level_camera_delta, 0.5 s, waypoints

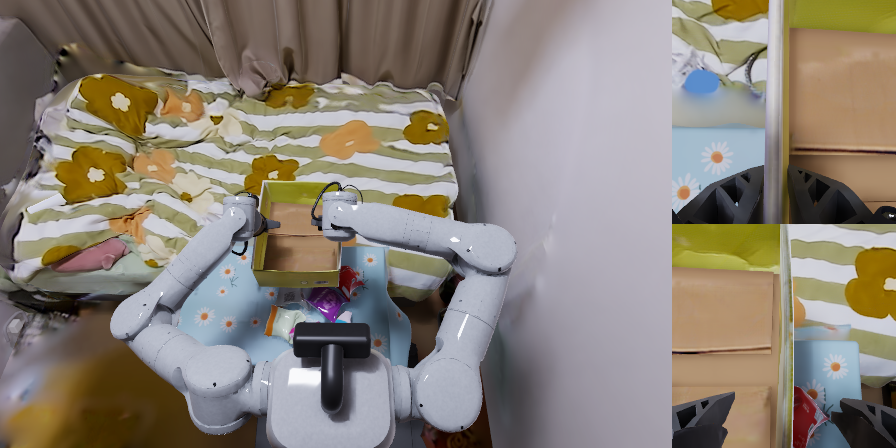R 10 972 556, 2 91 42, 100 0 -4, 60. L -233 1051 602, 1 91 42, 100 0 -3, 8. Camera 1311, 0 86 50, 100 0 0

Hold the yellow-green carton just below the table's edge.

R500520508500500501492 L502502499500500500492
